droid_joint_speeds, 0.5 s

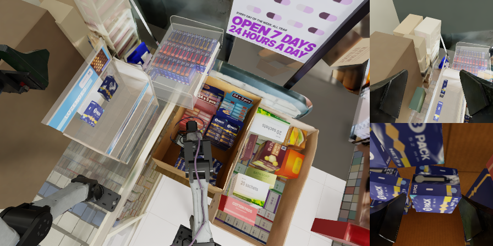R joints 29 169 103 -28 3 -61, 370 -77 56, -4 -9 -100, 100 -1 -4, 87. L joints 17 71 125 -59 -3 0, 256 315 875, 94 33 -8, 34 -94 0, 87. Camera 159 -87 1228, 27 13 -95, 43 -90 0

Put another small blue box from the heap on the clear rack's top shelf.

[0.00, 0.00, 0.00, 0.00, 0.00, 0.00, 0.00, 0.00, 0.00, 0.00, 0.00, 0.00, 0.00, 0.00]
